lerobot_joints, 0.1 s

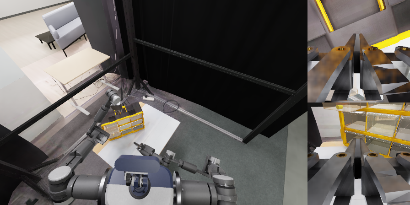R joints -66 77 20 -104 -6 30 34, 394 129 200, 54 80 -28, 83 -56 1, 0. L joints -146 -92 124 -88 -28 127 -48, 599 276 360, 18 1 -98, 7 -100 0, 0. Camera -101 -67 1355, 65 4 -76, 5 -100 0
{"right_j1.pos": -65.9, "right_j2.pos": 76.8, "right_j3.pos": 19.8, "right_j4.pos": -104.2, "right_j5.pos": -5.9, "right_j6.pos": 30.3, "right_j7.pos": 33.9, "right_grip.pos": 0, "left_j1.pos": -146.4, "left_j2.pos": -91.7, "left_j3.pos": 124.2, "left_j4.pos": -88.3, "left_j5.pos": -27.8, "left_j6.pos": 126.5, "left_j7.pos": -47.8, "left_grip.pos": 0}

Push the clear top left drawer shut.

{"right_j1.pos": -65.2, "right_j2.pos": 87.6, "right_j3.pos": 20.5, "right_j4.pos": -98.5, "right_j5.pos": -6.8, "right_j6.pos": 34.7, "right_j7.pos": 31.5, "right_grip.pos": 0, "left_j1.pos": -145.0, "left_j2.pos": -91.3, "left_j3.pos": 124.8, "left_j4.pos": -88.0, "left_j5.pos": -27.5, "left_j6.pos": 124.8, "left_j7.pos": -46.7, "left_grip.pos": 0}
